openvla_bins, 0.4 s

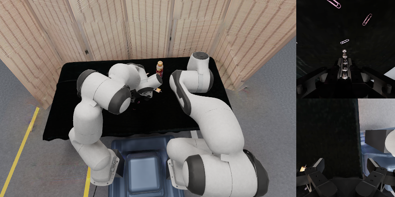R 234 -5 984, 2 56 83, -5 83 -56, 85. L -152 -1 1224, -68 37 63, -4 84 -54, 11. Camera 1131, 0 -51 -86

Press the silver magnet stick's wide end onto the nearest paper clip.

128 128 128 128 128 128 255 128 128 128 128 127 129 0
